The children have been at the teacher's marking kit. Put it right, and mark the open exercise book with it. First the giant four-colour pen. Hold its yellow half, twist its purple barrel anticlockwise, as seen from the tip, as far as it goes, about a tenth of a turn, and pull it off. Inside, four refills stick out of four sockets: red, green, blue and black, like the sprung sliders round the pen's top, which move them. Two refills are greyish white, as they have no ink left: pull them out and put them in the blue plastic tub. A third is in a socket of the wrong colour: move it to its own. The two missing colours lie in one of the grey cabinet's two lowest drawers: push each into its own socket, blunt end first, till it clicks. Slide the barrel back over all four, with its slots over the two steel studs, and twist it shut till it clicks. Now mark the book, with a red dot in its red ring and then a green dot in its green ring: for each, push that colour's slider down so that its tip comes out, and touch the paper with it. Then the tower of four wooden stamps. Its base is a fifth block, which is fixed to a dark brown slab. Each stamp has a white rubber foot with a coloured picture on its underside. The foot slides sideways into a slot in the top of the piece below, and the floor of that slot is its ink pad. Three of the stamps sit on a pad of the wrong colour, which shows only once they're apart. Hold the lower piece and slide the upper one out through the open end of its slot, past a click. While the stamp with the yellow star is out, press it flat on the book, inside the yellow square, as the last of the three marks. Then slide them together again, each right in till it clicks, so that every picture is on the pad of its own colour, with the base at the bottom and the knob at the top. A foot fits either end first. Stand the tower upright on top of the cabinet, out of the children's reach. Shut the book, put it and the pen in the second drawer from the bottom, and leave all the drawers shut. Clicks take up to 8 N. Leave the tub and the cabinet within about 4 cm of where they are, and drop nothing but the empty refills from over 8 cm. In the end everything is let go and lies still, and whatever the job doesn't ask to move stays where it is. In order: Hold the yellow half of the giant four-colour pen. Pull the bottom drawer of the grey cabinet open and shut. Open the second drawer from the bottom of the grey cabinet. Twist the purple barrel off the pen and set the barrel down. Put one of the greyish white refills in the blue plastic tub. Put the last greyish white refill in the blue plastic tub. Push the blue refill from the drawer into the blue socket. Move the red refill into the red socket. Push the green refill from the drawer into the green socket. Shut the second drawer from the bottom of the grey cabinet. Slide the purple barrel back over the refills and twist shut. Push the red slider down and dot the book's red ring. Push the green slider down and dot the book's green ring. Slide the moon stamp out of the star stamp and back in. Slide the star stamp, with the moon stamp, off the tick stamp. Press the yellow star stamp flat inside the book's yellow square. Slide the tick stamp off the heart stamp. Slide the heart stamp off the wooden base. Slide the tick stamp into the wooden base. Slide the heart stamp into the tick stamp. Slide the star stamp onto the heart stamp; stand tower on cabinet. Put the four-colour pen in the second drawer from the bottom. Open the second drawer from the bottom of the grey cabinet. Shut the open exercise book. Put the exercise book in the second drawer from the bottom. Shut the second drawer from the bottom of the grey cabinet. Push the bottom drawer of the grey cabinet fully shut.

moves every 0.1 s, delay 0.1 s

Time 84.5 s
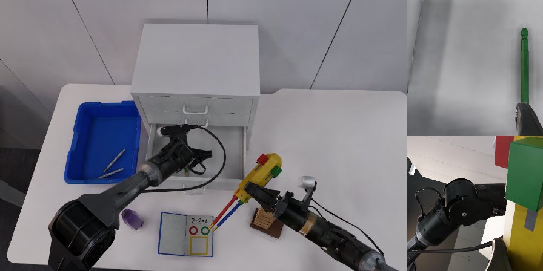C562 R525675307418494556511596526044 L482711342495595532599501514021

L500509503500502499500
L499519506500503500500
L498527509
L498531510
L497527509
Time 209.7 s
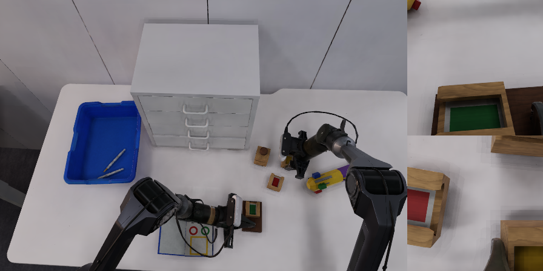C562 R570748354467594507521500598046 L536745300588546491488503401000

L487524492497500509500
L487523492497500509500
L487524492497500509500
R500500501500500500526 L487524492497500509500
R500500501500500500526 L487523492497500509500
R500499501500500500521 L487523492497500509500
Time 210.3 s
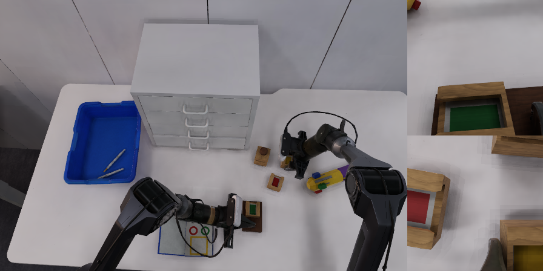C562 R570748354467594507521500598058 L536745300588546491488503401000

L487523492497500509500
L487524492497500509500
L487524492497500509500
L487523492497500509500
L487523492497500509500
L487523492497500509500
R502496499 L487523492497500509500
R504491498 L487524492497500509500
R507480498 L487523492497500509500
R511470497 L487523492497500509500
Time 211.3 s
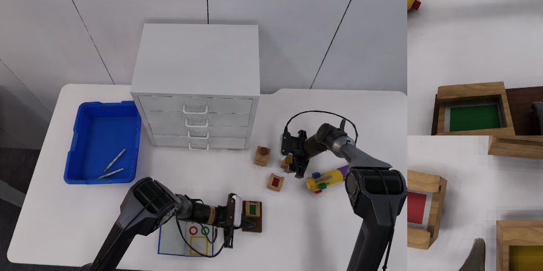C562 R569747354467594508520499598070 L536745300588546491488503401000

R498466476506506504500 L487524492497500509500
R486466457512512508500 L487523492497500509500
R475485442505514509500 L487523492497500509500
R469501441497513508500 L487524492497500509500
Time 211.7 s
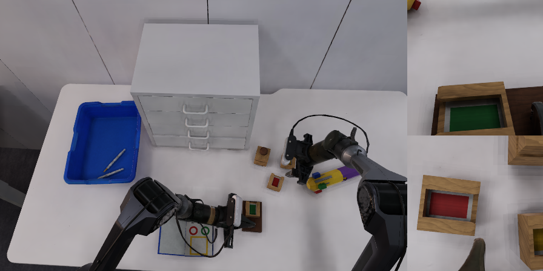C562 R566737342462591518530494595070 L536745300588546491488503401000

R479505461495508505500 L487524492497500509500
R490501481497504503500 L487523492497500509500
R498497496 L487523492497500509500
R500496500 L487524492497500509500
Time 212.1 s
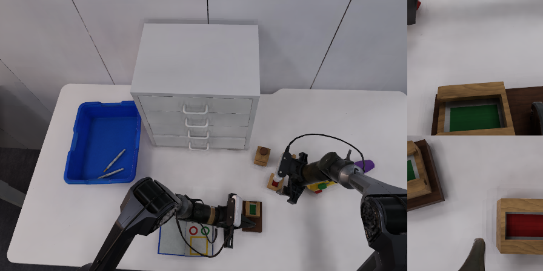C562 R561739333459590515536501593070 L536745300588546491488503401000

R501497499 L487523492497500509500
R501497498 L487523492497500509500
R501498498 L487523492497500509500
L487524492497500509500
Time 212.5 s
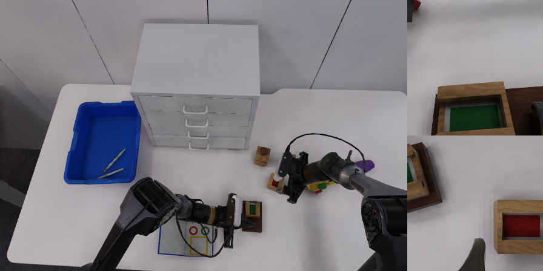C562 R561738333459590516537500593070 L536745300588546491488503401000

L487524492497500509500
L487523492497500509500
L487523492497500509500
R497508502 L487523492497500509500
R493516503 L487523492497500509500
R491524504 L487523492497500509500
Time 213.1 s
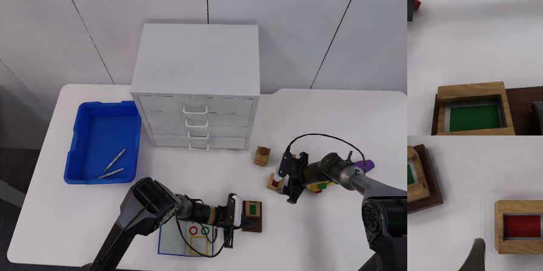C562 R560738333459590517538500593070 L536745300588546491488503401000

R489528503 L487524492497500509500
R490525502 L487523492497500509500
R491520501 L487523492497500509500
R494513501 L487524492497500509500
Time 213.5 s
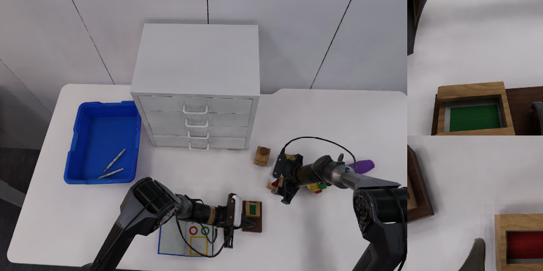C562 R558745334460590517538500592070 L536745300588546491488503401000

R496508500 L487524492497500509500
R498505500 L487523492497500509500
R498504500 L487523492497500509500
R498504500 L487523492497500509500
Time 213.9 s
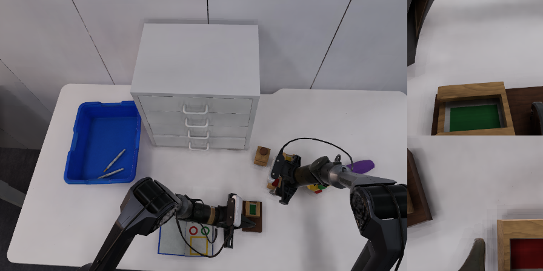C562 R557747335460590518539499592070 L536745300588546491488503401000

R498504499 L487523492497500509500
R498503500 L487523492497500509500
L487524492497500509500
L487524492497500509500
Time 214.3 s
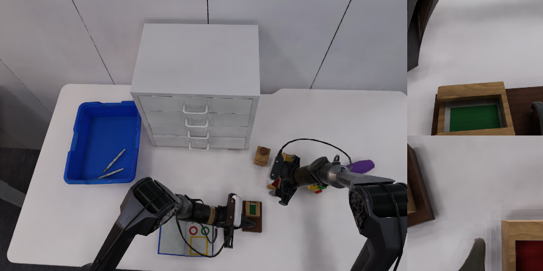C562 R557748334459590516537500593070 L536745300588546491488503401000

L487523492497500509500
L487523492497500509500
R500500500500501500460 L487524492497500509500
R500500500500501500460 L487524492497500509500
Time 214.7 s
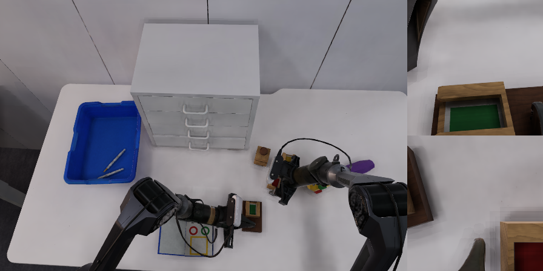C562 R557748335460590517537500593055 L536745300588546491488503401000

R500500500500501500460 L487523492497500509500
R500500499500501500460 L487523492497500509500
R500500499500500500460 L487523492497500509500
R500500499500500500460 L487523492497500509500
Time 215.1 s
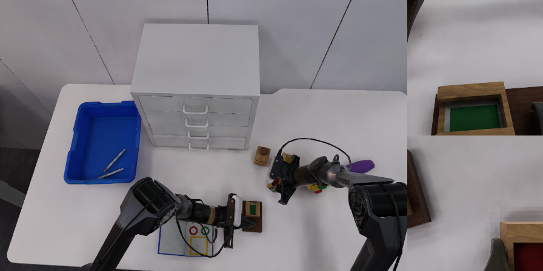C562 R557748335460590517538499592046 L536745300588546491488503401000

L487524492497500509500
L487524492497500509500
L487523492497500509500
L487523492497500509500
L487524492497500509500
L487523492497500509500
L487523492497500509500
L487524492497500509500
R500494499 L487524492497500509500
R500488499 L487523492497500509500
R490480498500495500490 L487523492497500509500
R478475496500489501490 L487523492497500509500
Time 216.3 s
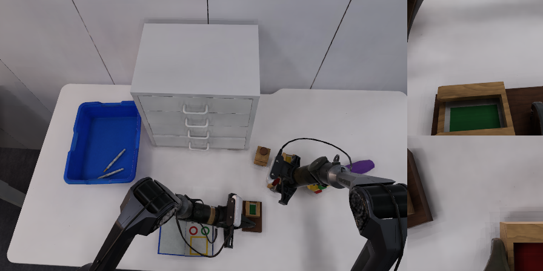C562 R557747334460590517538499592046 L536745300588546491488503401000

R459474492500481501490 L487524492497500509500
R446475489500475501490 L487524492497500509500
R453484486500478500490 L487523492497500509500
R465492483500484500490 L487523492497500509500
